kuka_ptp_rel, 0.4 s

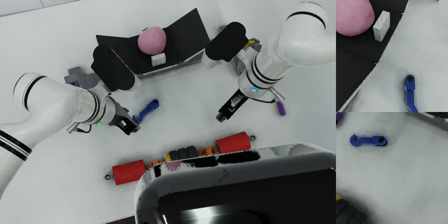R joints 45 86 -135 -89 -113 -68 -159, 314 -134 79, 6 21 -98, 58 -80 -14, 30. L joints -34 -105 116 82 131 70 -158, 352 74 69, 17 -34 -92, -89 -46 0, 32. Camera 16 71 922, 36 -9 -93, -24 -97 0

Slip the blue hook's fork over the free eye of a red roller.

R: PTP_REL {A1 0.05, A2 0.06, A3 -0.02, A4 0.02, A5 0.02, A6 -0.06, A7 0.12}
R: GRIP(30.3)
L: PTP_REL {A1 -4.35, A2 -3.50, A3 -0.07, A4 -8.67, A5 0.37, A6 -3.38, A7 1.65}
L: GRIP(30.8)
